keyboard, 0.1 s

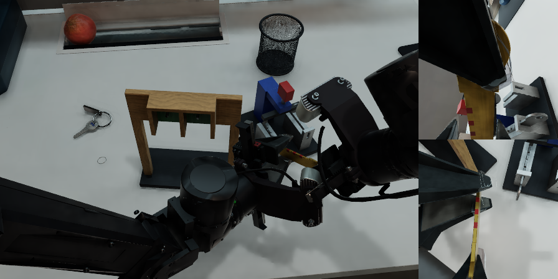R 148 451 288, -39 84 38, 78 8 62, 3. L 108 469 336, 66 15 73, 17 92 -34, 31. Camera 611, 0 80 60, 100 0 0

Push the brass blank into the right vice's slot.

R> f2 s1 x3 L> a9 r1 s10
